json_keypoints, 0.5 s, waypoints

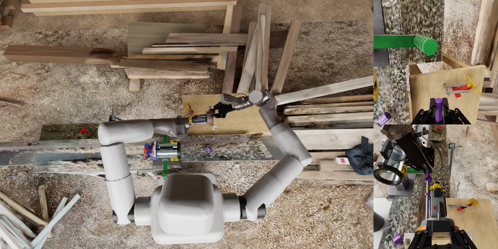R 477 -157 283, -4 80 -60, 100 4 0, 26. L 440 35 211, 35 5 -93, 93 5 36, 11. Camera 55 -8 1349, 32 0 -95, -3 -100 -1
{"right": {"points": [481.5, -252.4, 355.5, 454.1, -157.9, 283.1, 500.0, -155.9, 282.9]}, "left": {"points": [397.9, 28.9, 323.0, 454.8, 36.2, 216.5, 425.8, 34.7, 205.4]}}

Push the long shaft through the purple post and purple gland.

{"right": {"points": [481.3, -251.9, 355.7, 466.8, -156.9, 283.2, 486.8, -156.0, 283.1]}, "left": {"points": [398.7, 15.8, 323.3, 454.2, 23.1, 216.2, 428.1, 21.7, 206.3]}}
